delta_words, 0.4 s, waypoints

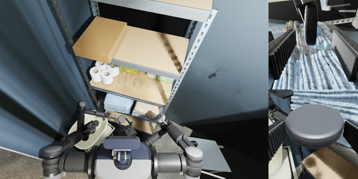R -77 1414 537, -53 18 83, 84 4 53, 72. L -152 1407 566, 98 17 -14, -15 98 15, 49. Camera 1136, 2 84 54, 100 -3 0

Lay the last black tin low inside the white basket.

R right 0 tipaway 0 close 6 L right 32 down 1 near 10 tipaway 0 close 13
